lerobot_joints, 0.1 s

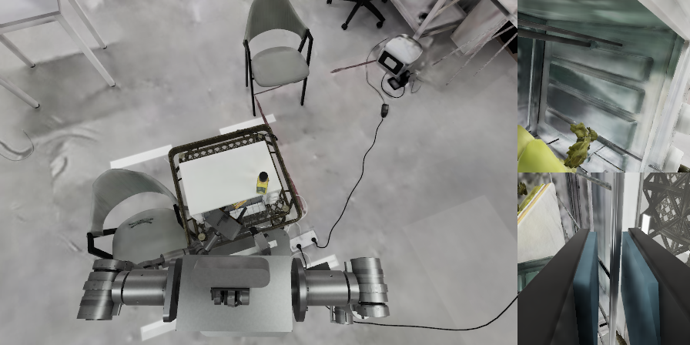R joints 87 -87 4 66 -86 -54 23, 224 -41 123, 82 44 -37, -35 -12 -93, 9. L joints -80 -89 154 -60 147 56 -155, 331 36 228, 81 -55 19, -58 -80 16, 82. Camera 59 -47 1412, 34 -1 -94, 0 -100 2
{"right_j1.pos": 86.6, "right_j2.pos": -86.6, "right_j3.pos": 3.9, "right_j4.pos": 66.3, "right_j5.pos": -85.9, "right_j6.pos": -53.7, "right_j7.pos": 22.7, "right_grip.pos": 11, "left_j1.pos": -80.4, "left_j2.pos": -89.4, "left_j3.pos": 153.6, "left_j4.pos": -60.2, "left_j5.pos": 147.3, "left_j6.pos": 56.0, "left_j7.pos": -154.6, "left_grip.pos": 100}

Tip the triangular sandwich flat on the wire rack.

{"right_j1.pos": 86.6, "right_j2.pos": -86.6, "right_j3.pos": 3.9, "right_j4.pos": 66.3, "right_j5.pos": -85.9, "right_j6.pos": -53.7, "right_j7.pos": 22.7, "right_grip.pos": 0, "left_j1.pos": -79.3, "left_j2.pos": -89.6, "left_j3.pos": 154.1, "left_j4.pos": -60.4, "left_j5.pos": 147.8, "left_j6.pos": 56.3, "left_j7.pos": -154.0, "left_grip.pos": 100}
